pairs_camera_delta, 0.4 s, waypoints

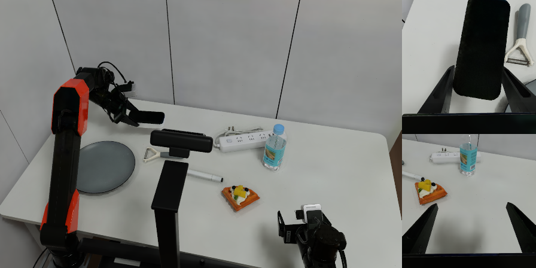R 252 209 936, -3 -51 86, 100 -7 -1, 94. L -227 -54 1274, 72 46 52, 7 70 -71, 61. Camera 945, -1 -71 -71

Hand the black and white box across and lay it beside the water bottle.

R: position x=-51 y=-49 z=+22 rotation rx=-10.9 ry=-12.4 rz=-21.3 | L: position x=+74 y=+41 z=-88 rotation rx=+0.7 ry=+3.4 rz=+2.7 grip=-40
